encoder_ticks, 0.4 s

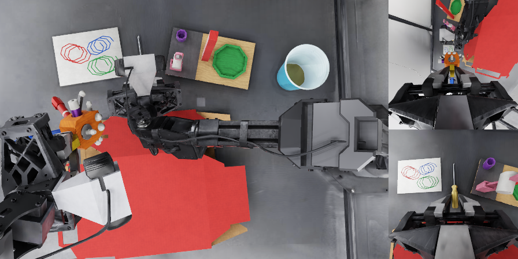R joints -4 38 -8 -45 59 103, 161 43 23, 59 9 -80, 13 -99 -1, 18. L joints -17 -7 -4 32 101 -19, 15 132 324, 50 -11 -86, -86 -18 -48, 12. Camera 1 -9 867, 6 -7 -100, -2 -100 7
2003,2485,1957,1541,2722,3216,18,1855,1973,2003,2408,3196,1828,12

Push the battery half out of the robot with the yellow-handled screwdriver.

2000,2486,1964,1541,2723,3212,30,1855,1973,2003,2408,3196,1828,0
